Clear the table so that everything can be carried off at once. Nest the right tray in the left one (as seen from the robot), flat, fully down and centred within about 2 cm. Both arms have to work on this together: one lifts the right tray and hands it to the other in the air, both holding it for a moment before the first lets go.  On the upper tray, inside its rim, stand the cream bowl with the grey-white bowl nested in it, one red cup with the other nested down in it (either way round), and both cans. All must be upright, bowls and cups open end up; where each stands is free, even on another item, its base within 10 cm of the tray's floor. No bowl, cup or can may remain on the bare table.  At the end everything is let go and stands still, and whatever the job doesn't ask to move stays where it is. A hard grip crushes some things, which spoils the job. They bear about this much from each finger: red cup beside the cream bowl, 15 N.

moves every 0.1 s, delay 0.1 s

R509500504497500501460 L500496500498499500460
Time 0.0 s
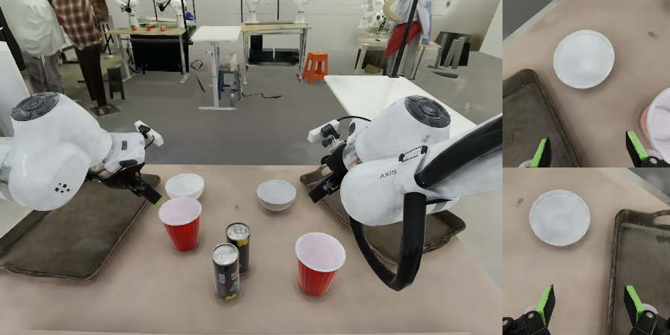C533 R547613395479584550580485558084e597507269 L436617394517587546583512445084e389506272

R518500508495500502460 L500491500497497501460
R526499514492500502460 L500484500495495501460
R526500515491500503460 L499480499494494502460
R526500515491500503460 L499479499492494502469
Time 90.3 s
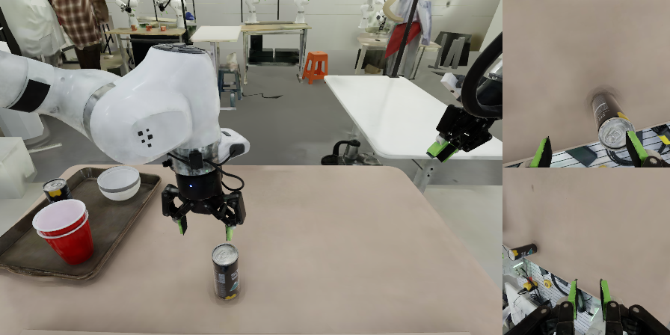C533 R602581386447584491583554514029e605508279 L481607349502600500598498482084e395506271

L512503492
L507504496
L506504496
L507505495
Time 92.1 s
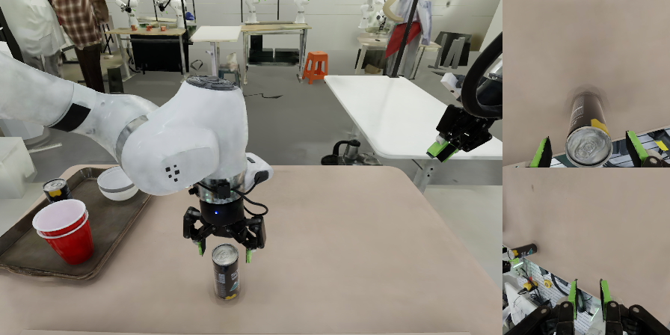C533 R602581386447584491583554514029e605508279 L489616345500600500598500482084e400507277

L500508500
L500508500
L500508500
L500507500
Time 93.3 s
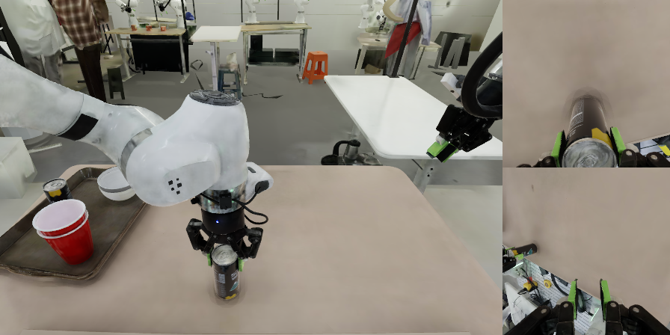C533 R602581386447584491583554514029e605508279 L489621345500600500598500482053e401507278

L495478502
L487468506
L480468511
L474477515
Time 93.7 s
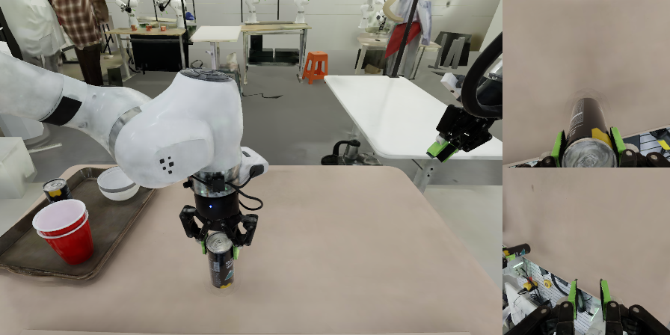C533 R602581386447584491583554514029e605508279 L485612347500600500598500482053e398507274

L474484515
L474490514
L472492514
L471494515
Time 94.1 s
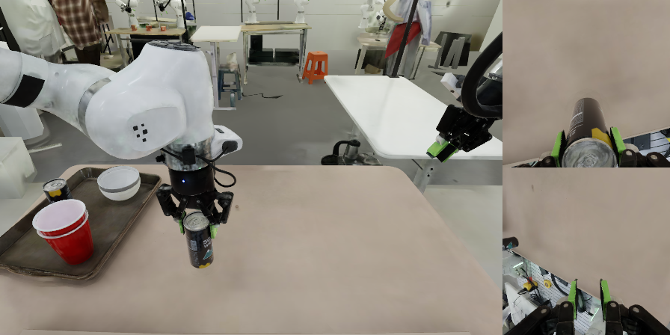C533 R602581386447584491583554514029e605508279 L474606353499600500598501482053e394506270

L472496515
L472498516
L471499516
L470499516
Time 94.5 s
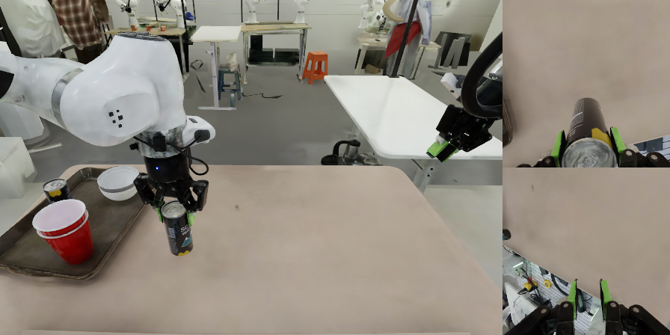C533 R602581386447584491583554514029e605508279 L462605360500600500598500482053e392506268

L471498516
L471498517
L471499517
L471499516
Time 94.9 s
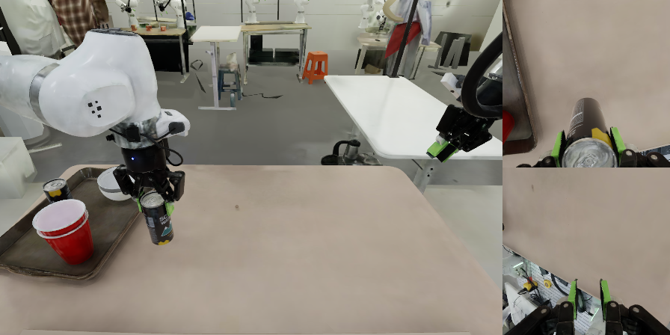C533 R602581386447584491583554514029e605508279 L449605367500600500598500482053e390506268

L471499516
L471498516
L471499517
L472499517
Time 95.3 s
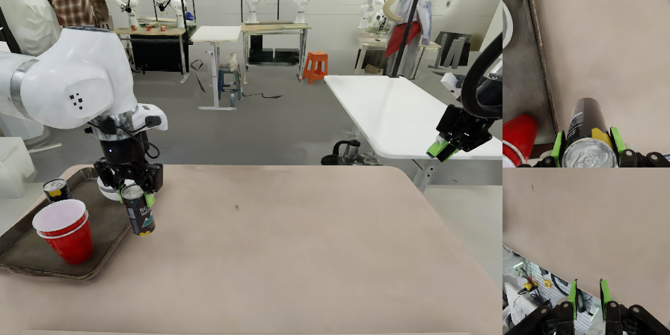C533 R602581386447584491583554514029e605508279 L437605374500600500598500483053e389506268

L472499518
L472499518
L472499518
L471500519
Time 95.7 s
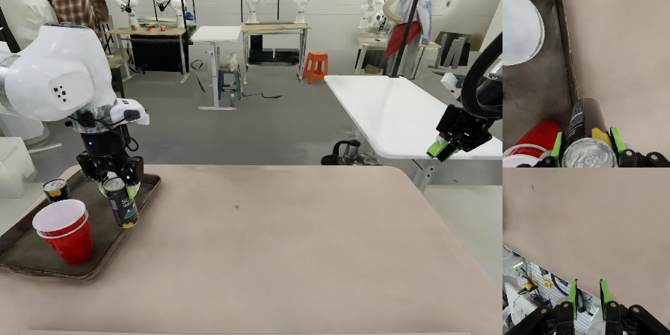C533 R602581386447584491583554514029e605508279 L425605380500600500598500482053e389506271

L472501518
L484501512
L488501509
L487501509
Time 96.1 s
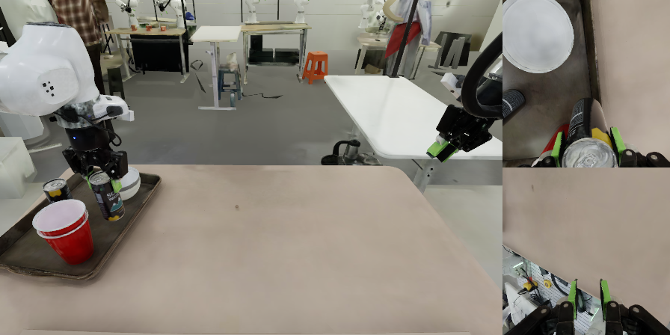C533 R602581386447584491583554514029e605508279 L415605386500600500598500482053e388506274

L482502511
L487502509
L494502507
L494502506
